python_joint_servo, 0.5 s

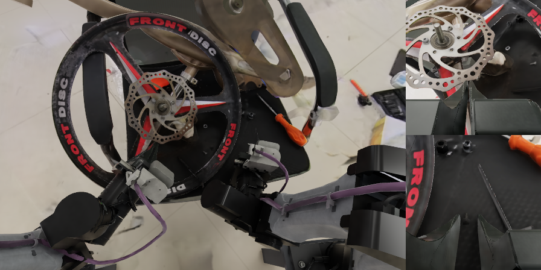R joints 63 106 23 26 71 56, 249 -158 479, 92 -28 -27, -29 -96 0, 21. L joints -57 94 9 82 -21 29, 251 66 584, 81 -59 -5, -53 -68 -51, 2. Camera 57 3 1044, 42 -8 -90, -9 -99 5
right.servo_j([1.097, 1.852, 0.402, 0.448, 1.243, 0.978])
right.gripper.move(0.021)
left.servo_j([-0.993, 1.637, 0.149, 1.435, -0.365, 0.511])
left.gripper.move(0.002)

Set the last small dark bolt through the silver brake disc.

right.servo_j([1.114, 1.842, 0.397, 0.461, 1.236, 0.971])
